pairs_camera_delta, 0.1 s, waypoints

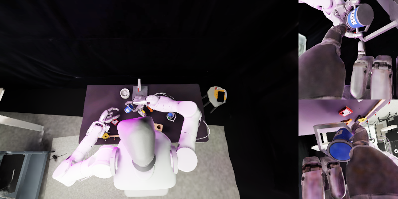R -154 65 1162, -57 46 68, 73 67 15, 78, tips -52 -56 196, -52 -153 199, -24 -81 96, -2 -80 90, 17 -88 80. L -257 113 1116, 95 -15 27, -28 -80 53, 38, tips -45 73 188, -44 127 194, -24 86 93, -4 87 86, 15 92 76. Camera 1267, 2 -36 -93

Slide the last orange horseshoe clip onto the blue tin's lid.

R: position x=-15 y=+17 z=+35 rotation rx=+20.1 ry=+11.0 rz=-17.9 grip=-44 index index_x=+0 index_y=+0 index_z=+0 ring ring_x=+0 ring_y=+0 ring_z=+0 little little_x=+0 little_y=+0 little_z=+0 | L: position x=-48 y=+35 z=+28 rotation rx=+3.7 ry=-21.7 rz=+20.0 grip=-1 ring ring_x=+0 ring_y=+0 ring_z=+0
